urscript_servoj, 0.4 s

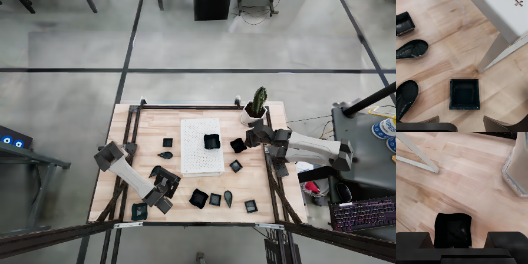R joints -37 51 29 -33 7 38, 87 -272 80, 36 46 -81, 47 -84 -27, 24. L joints -30 109 74 -64 -35 -105, -164 192 56, 51 -28 -81, -49 -87 -1, 73. Camera -252 24 1051, 39 0 -92, 2 -100 0
servoj([-0.6513, 0.8889, 0.5002, -0.5739, 0.1212, 0.6578]) # right
rq_move(171) # right
servoj([-0.5235, 1.9029, 1.2926, -1.1180, -0.6030, -1.8351]) # left
rq_move(5) # left

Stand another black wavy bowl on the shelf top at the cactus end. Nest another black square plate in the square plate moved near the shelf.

servoj([-0.6550, 0.8886, 0.4979, -0.5674, 0.1087, 0.6265]) # right
rq_move(165) # right
servoj([-0.5204, 1.9108, 1.3004, -1.1165, -0.6346, -1.8316]) # left
rq_move(7) # left
